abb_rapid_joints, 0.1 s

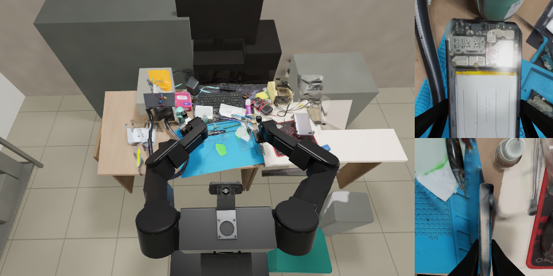R joints -57 36 76 -77 -71 -29 72, 509 -235 53, 8 1 -100, 18 -98 0, 14. L joints 53 -9 -62 63 55 79 -64, 567 140 63, 28 19 -94, 56 -83 1, 78. Camera -116 45 1207, 49 1 -87, -2 -100 -2
T_ROB_R: MoveAbsJ [-56.7,35.5,75.6,-77.0,-71.5,-29.5,72.5], vmax, fine, tool0;
T_ROB_R: g_MoveTo 13.6;
T_ROB_L: MoveAbsJ [53.0,-9.3,-62.0,62.7,54.8,78.7,-64.0], vmax, fine, tool0;
T_ROB_L: g_MoveTo 78.4;

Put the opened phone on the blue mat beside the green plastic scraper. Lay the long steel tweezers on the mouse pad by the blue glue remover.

T_ROB_R: MoveAbsJ [-56.0,36.8,74.9,-79.0,-71.8,-33.1,72.2], vmax, fine, tool0;
T_ROB_R: g_MoveTo 0.0;
T_ROB_L: MoveAbsJ [52.8,-9.5,-62.6,63.8,54.6,79.0,-64.4], vmax, fine, tool0;
T_ROB_L: g_MoveTo 37.6;
